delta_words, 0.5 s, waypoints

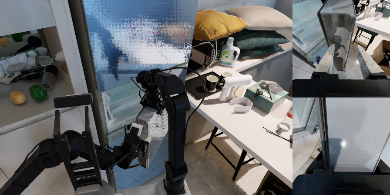R 35 707 758, 6 97 24, 92 4 -40, 74. L -13 710 606, 37 26 89, 92 0 -39, 51. Camera 709, 0 63 77, 100 0 0

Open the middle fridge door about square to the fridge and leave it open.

R right 76 up 4 near 31 tipnear 1 ccw 8 tipright 3 open 1 L left 1 down 1 near 4 tipaway 0 open 1
